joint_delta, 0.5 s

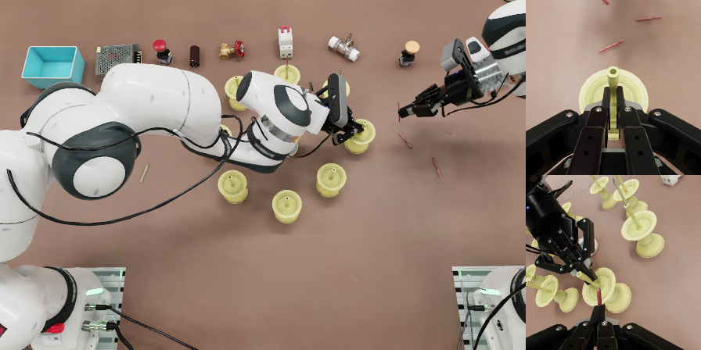R joints 8 8 2 -140 66 127 -95, 431 -293 144, -8 74 -67, 77 -38 -51, 3. L joints -36 53 -28 -87 -79 167 118, 414 -186 93, -1 -79 -61, -100 1 0, 7. Camera -36 21 1051, 32 4 -95, 0 -100 -4

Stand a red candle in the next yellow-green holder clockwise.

R475555517515609346194497 L499501503498503500496493
